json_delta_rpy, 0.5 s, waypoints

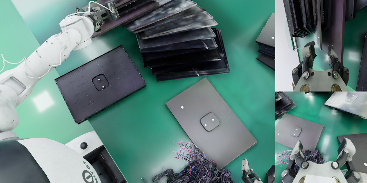R 564 -327 181, 79 24 -56, 30 -96 1, 120. L 442 554 187, 58 53 -62, -10 -71 -70, 38. Camera 251 -13 908, 17 24 -96, 81 -58 0

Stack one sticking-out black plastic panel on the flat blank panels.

{"left": {"position": {"x": 18.3, "y": 20.9, "z": -15.5}, "rotation": {"roll": 6.8, "pitch": 1.8, "yaw": 2.6}, "grip": 0.30}}
